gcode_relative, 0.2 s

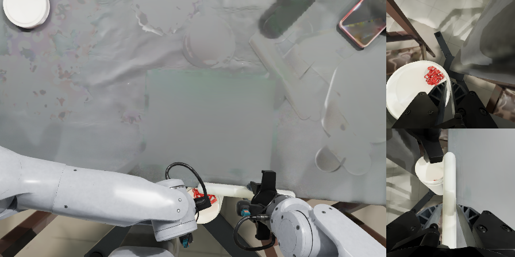R 150 -219 25, 1 32 -95, 100 -5 0, 26. L 86 -70 -42, -30 -5 -95, -34 94 5, 5. Camera 366 -124 819, -9 4 -99, 4 -100 -5

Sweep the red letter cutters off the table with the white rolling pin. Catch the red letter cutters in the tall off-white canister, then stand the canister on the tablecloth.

T1 G91 G1 X5.8 Y-2.0 Z0.0 A0.0 B0.0 C0.0 S0.0
T2 G91 G1 X-6.7 Y-2.4 Z-0.1 A0.9 B0.4 C2.0 S0.0
